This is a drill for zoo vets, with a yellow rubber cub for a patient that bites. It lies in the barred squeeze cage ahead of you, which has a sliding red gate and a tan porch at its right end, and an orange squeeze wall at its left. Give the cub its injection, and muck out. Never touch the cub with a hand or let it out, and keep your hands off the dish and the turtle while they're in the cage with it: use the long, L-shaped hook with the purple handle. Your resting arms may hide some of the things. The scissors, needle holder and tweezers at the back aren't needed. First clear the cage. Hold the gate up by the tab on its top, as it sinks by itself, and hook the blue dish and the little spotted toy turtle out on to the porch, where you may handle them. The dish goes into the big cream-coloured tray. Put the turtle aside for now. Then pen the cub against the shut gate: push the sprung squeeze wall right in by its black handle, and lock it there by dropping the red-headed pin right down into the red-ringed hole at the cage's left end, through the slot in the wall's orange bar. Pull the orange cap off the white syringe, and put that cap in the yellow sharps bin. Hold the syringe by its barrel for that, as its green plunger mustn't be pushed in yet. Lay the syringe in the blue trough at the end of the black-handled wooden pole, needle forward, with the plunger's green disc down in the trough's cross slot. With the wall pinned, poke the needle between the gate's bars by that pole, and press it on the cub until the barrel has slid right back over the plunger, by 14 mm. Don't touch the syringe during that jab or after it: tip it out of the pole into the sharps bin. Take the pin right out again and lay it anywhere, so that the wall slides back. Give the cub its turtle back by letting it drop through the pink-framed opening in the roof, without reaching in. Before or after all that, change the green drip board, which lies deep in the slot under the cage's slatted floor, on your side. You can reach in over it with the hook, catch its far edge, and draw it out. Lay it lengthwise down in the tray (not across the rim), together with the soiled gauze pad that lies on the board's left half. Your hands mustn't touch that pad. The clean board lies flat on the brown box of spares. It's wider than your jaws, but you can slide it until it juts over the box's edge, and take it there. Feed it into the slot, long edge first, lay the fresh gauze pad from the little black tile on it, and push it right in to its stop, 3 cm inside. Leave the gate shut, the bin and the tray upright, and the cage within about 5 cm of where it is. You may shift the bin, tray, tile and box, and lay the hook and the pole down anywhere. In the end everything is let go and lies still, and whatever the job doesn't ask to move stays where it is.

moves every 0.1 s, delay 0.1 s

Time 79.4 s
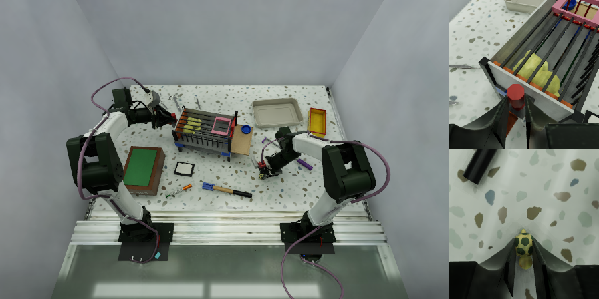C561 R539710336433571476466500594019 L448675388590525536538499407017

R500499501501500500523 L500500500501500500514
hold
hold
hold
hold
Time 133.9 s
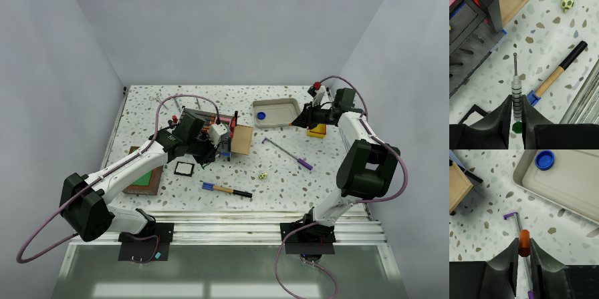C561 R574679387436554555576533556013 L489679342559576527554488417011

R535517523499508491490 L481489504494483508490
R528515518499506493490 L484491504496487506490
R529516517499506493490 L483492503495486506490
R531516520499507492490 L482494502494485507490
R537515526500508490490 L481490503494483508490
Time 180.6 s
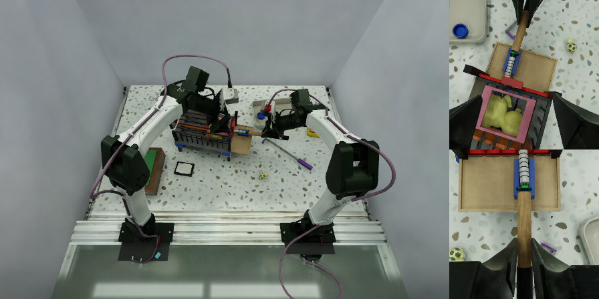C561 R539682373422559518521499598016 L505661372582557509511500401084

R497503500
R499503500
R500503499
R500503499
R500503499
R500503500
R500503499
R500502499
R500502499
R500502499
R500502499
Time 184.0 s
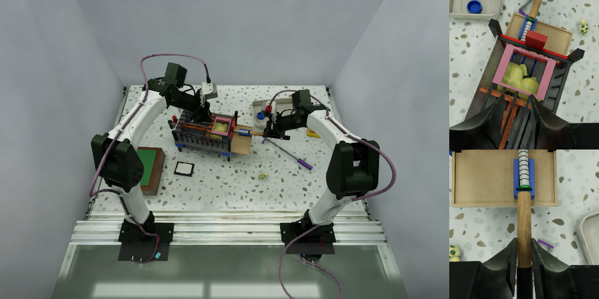C561 R542684374423561519522497597016 L483663380581557513517499401029

R519494489 L459496501502502494500
R520492489 L461496500502503493500
R521491489 L461498500501502492500
R521491490 L462499501501502492500
R525488489 L462500503500501492500
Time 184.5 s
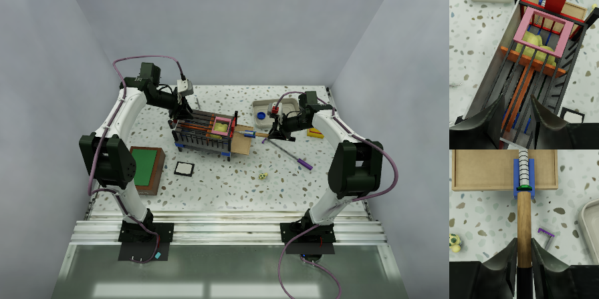C561 R547684372422560518522499598016 L465663383583553518520501402029

R530484488 L462501505500501492500
R533482488 L463497507501501491500
R535479487499500501490 L463498507503501491500
R534477486 L464502505503500491500
R531478484498500501490 L468506502503500491500
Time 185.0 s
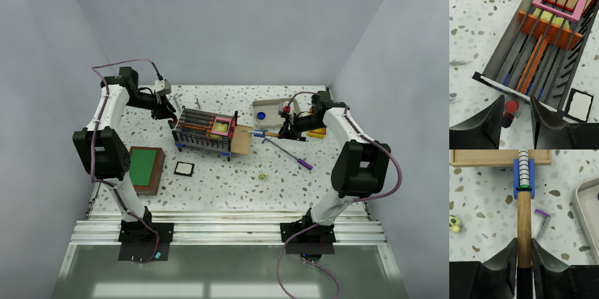C561 R557682371424562520523497597016 L449667387585549520524499403029

R533472488497506499490 L482502501502501492500
R535468491496512496490 L494496500503502493500
R527472492496511497490 L504491499503503494500
R529472495496515493490 L506488500503502495500
R530473496495519490490 L506488500502502495500
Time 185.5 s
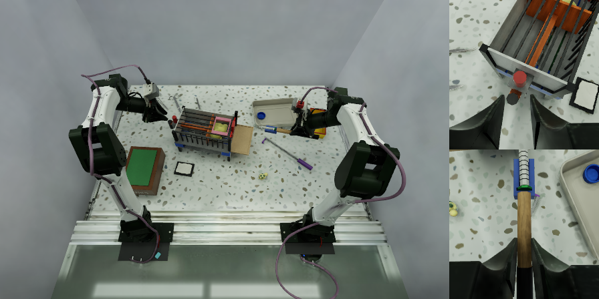C561 R567676372427563526531496595016 L441670387586546522525499403029

R533474500494522487490 L505488500501501495500
R536475505495525485490 L505490500501501496500
R539478509495527483490 L503495500
R540482510495528483490 L502500499
R540483511496528482490
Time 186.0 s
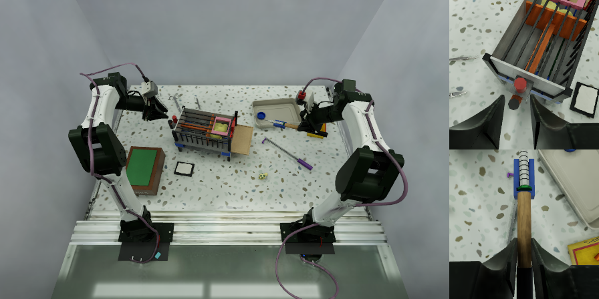C561 R576672375444574536551497586016 L442667387588542522524501403029

R540484511497529482490
R539485512497529482490
R537485512497529482490
R538485513497529482490
R539488514497529482490
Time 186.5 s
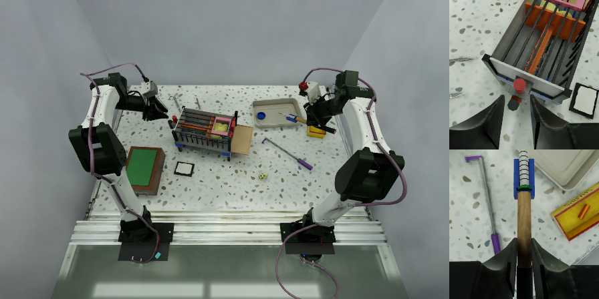C561 R586668380473584547574487566016 L443667387588542521524500403029

R540493512496529482490
R540494510496530482490
R540492509496530481490
R541488509497530480490
R541488507496530480490
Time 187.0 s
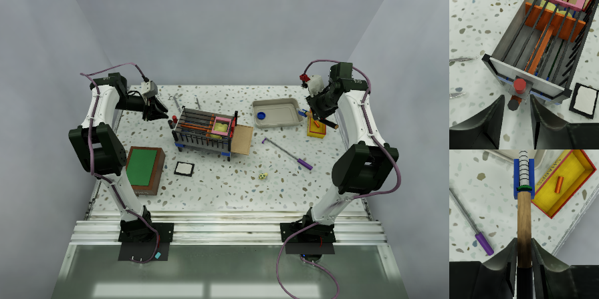C561 R595668387502588547587475542016 L443667387588542521524500403029

R541489503495531480490
R542491499494531480490
R541492497494531480490
R537496493494522476490
R532499490493513473490
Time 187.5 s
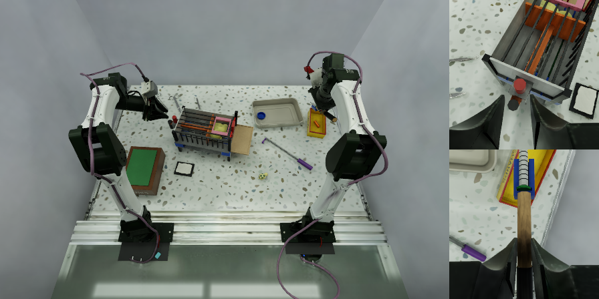C561 R603668393527587542591462519016 L443667387588542521524500403029

R525502487492504472490
R521504489493499473490
R521502490494496475490
R522491492497497480490
R522481494499497481490
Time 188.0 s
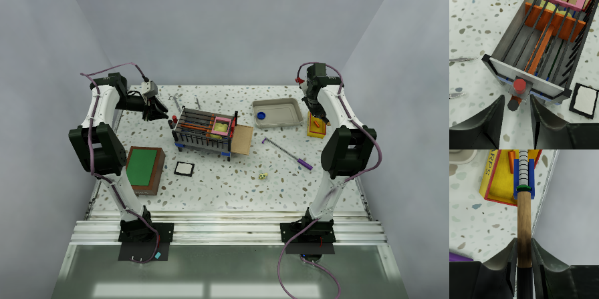C561 R604678392546582533580445525016 L443667387588542521523500403029

R521476495501496481490
R519479493499495479490
R517481490498494480490
R517478492499497483490
R518474493501499486490
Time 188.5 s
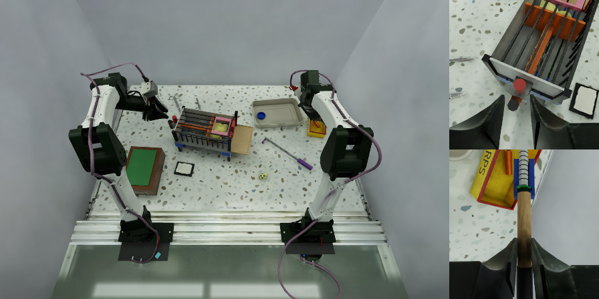C561 R605681392552577536571437533016 L443667387588542521523500403029

R519470493502502489490
R519471491502503490490
R518473489501503490490
R518473489501503491490
R516476489501503492490
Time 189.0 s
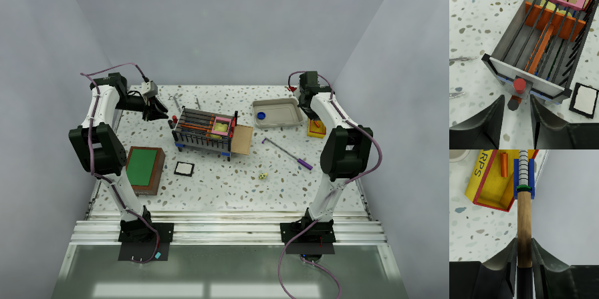C561 R606677393555574538567434532016 L443667387588542521523500403029

R513483491500503493490
R509494493498502495490
R506503495497502497490
R504507496496501499490
R502508497497501500490
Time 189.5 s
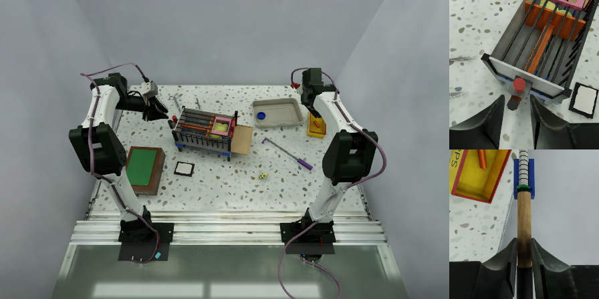C561 R608671391560570540563429529016 L443668387588542521523500403029

R501508498497501501490
R500507499
R499507500
R499506502
R499505502
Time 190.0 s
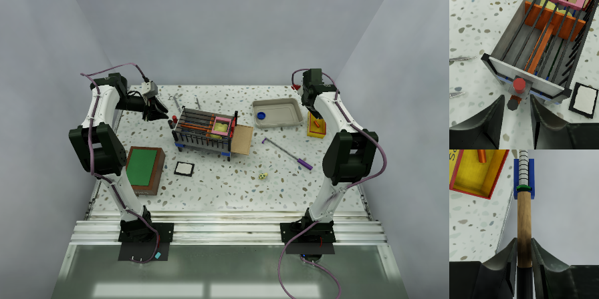C561 R609672390560570538563429531016 L443668387588542521523500403029

R499505503
R499504502
R499501502
R499499502
R499498502
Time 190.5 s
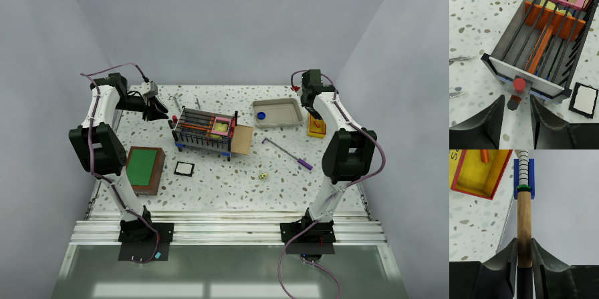C561 R609673390561571536563430532016 L443668387588542521523500403029

R499498502
R499498502
R499498502
R499503501500495494490 L508510501
R499507501498491487490 L516520502
R499508501498490487490 L515518503
R501505499497488482490 L514511508505501501500
R499496505500486479490 L510502512508500501500
R499489506502488482490 L508500508507500501500
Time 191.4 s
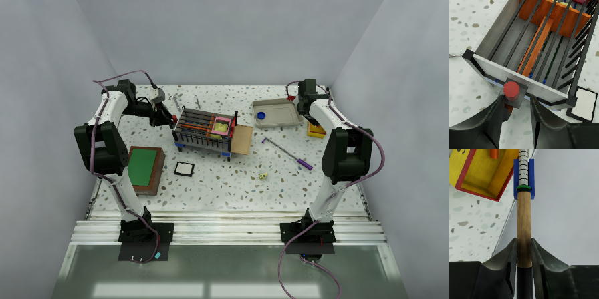C561 R610682389564569536555427542016 L447677386589543518523494403029

R498487505502487481490 L505496506506500501500
R500485507503487480490 L502495505505500501500
R500485504502486478490 L500495504504499502500
R499483503500486478490 L500495504504500502500
R498478505501487479490 L499495503505500502500
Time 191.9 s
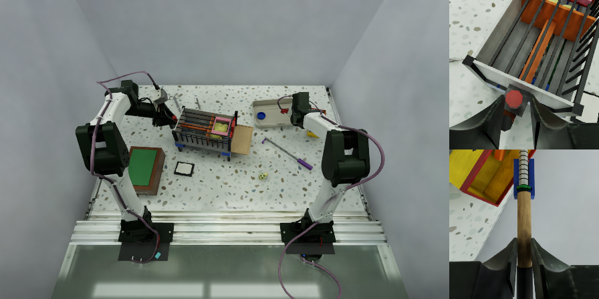C561 R610688389569559542534422553016 L449678387589541519523495403029

R498474506502487479490 L499495503504500502500
R497473505503487479490 L499495502504500502500
R497474503502487479490 L499495502503500501500
R497475503501488480490 L499495501
R497475503502488480490 L499495500
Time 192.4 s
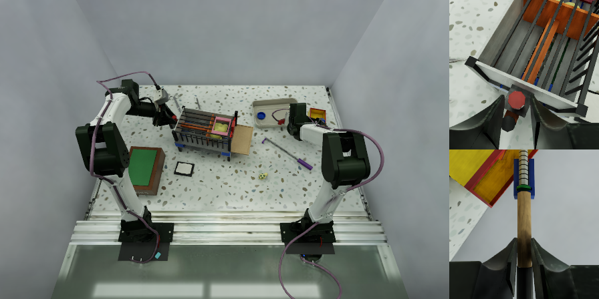C561 R610689389572548550509422562016 L449678388588543520523498403029

R497477504502489482490 L500495500
R497480504502489485490 L500495500
R497482504502490487490 L500495500
R497484504503491489490 L500497500
R498483502502491487490 L500498500
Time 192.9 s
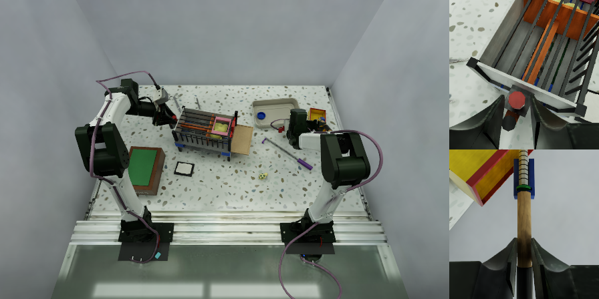C561 R610689389572539558489425565016 L449677388588543520523499403029

R497482502501491485490 L500498500
R496483502502492488490 L500498500
R496485502502494491490 L500498500
R496488502503496495490 L500498500
R496491500502497496490 L501498500
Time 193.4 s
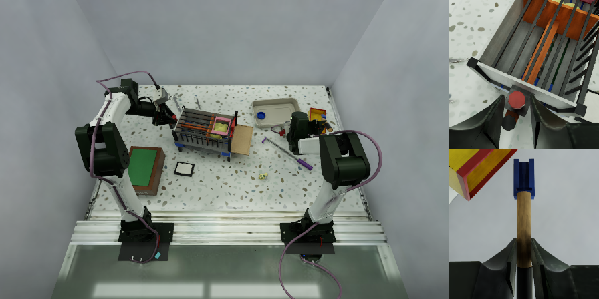C561 R610686390571531563476427564016 L449677388588543520523499403029

R496494499502498497490 L501498500
R497496498501498498490 L501498500
R497497498 L501498500
R498496499 L501498501
R498495500
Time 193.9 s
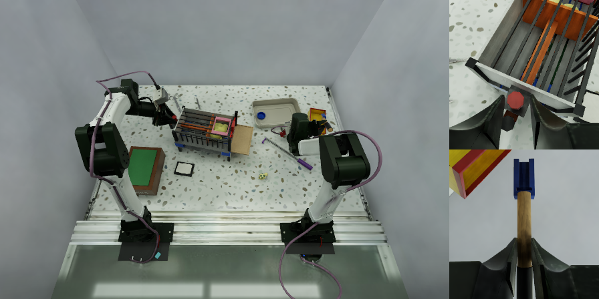C561 R610685390571529564473428564016 L449677388588543520523499403029

R499495500
R500496500
R500497500
R499497500
R499497500
R500498500
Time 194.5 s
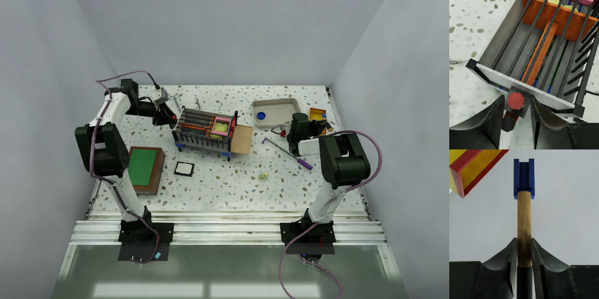C561 R610684390571528564473427563016 L449676388588542520523499403029

hold
hold
hold
hold
R498494500502504506490 L500501500500500500472
R497488501504508513490 L500501500500500500472
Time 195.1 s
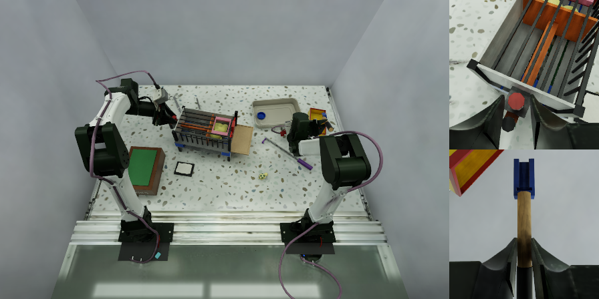C561 R610684390571528564473427563016 L449676388588542520523499403019

R497481501506513519490 L500501500500500500482
R498472503509516522490 L500501500500500500484
R501475499509519524490 L500501500500500500484
R504484492506520524490 L500501500500500500484
R505491488503520524490
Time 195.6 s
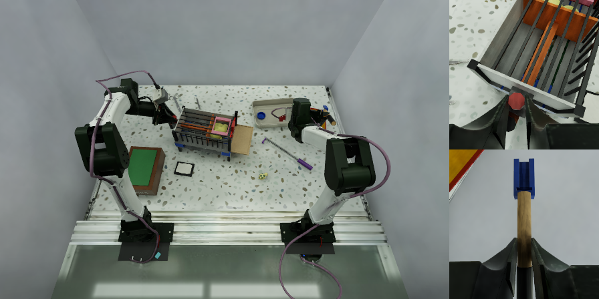C561 R609674393571537560497417556016 L449676388588542520523499403017

R505493487502520524490
R503493489502519525490
R504494490503520525490
R506503486502518526490
R506514482500515527490
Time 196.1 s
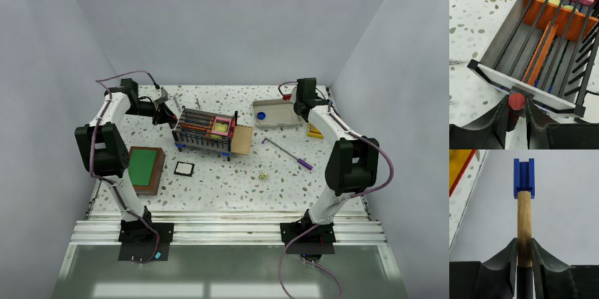C561 R609663393569551552530415543016 L449676388588542520523499403017

R506529474499508528490
R506533469500503528490
R504530466505499529490
R503524465508497529490
R501519471511496529490
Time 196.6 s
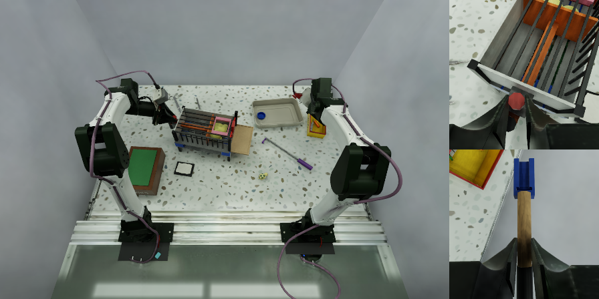C561 R613672380552571548560430539016 L449676388588542520523499403017

R499519478513495529490
R499522481513494530490
R498523481513493530490
R498521483513493530490
R497520484514492530490
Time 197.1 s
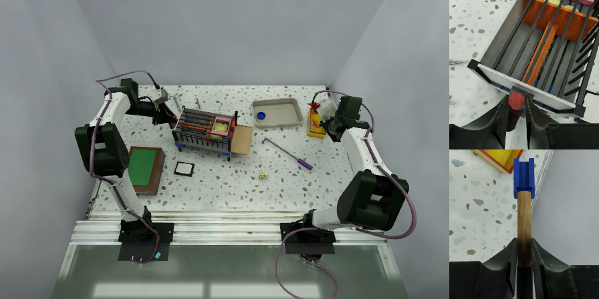C561 R616678368529576557578446532016 L449676388588542520523499403017

R495520486514491530490
R494522486515490529490
R493525488515490529490
R492527489515489529490
R492530491516489529490
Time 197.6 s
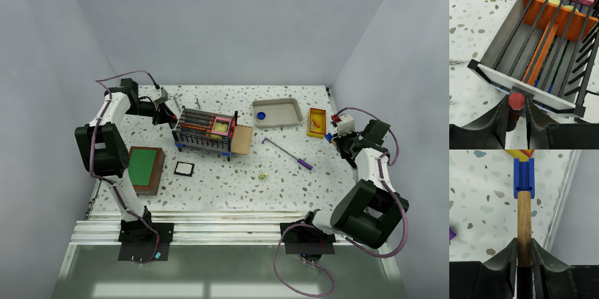C561 R619687358504573568591470527016 L449676388588542520523499403017

R492532492516488529490
R490526498513489522490
R488526500511490519490
R488521502511491515490
R490522501511492515490
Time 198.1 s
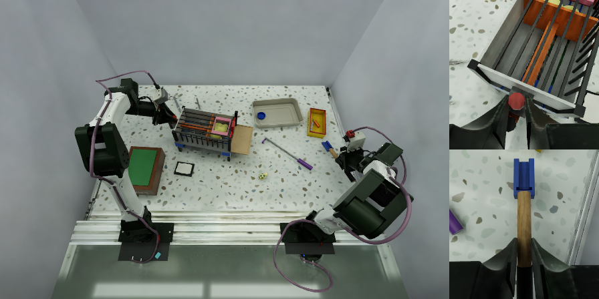C561 R620698353483562577595489530016 L449676388588542520523500403017

R492523498509494514490
R492520499507495511490
R491515502506495508490
R491512504505496507490
R492513503504496507490
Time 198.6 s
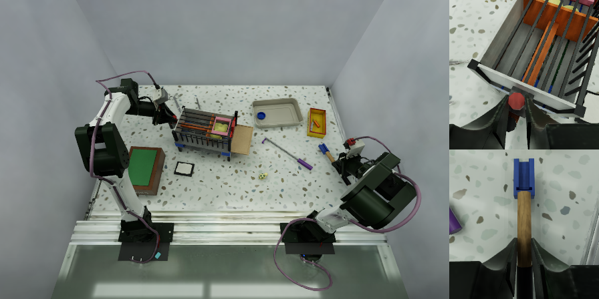C561 R620705352478557579595494531016 L449676388588542520523500403017

R492514501503497507490
R491515501502497508490
R491515500502497508490
R491511500502497508490
R490509499502497508490
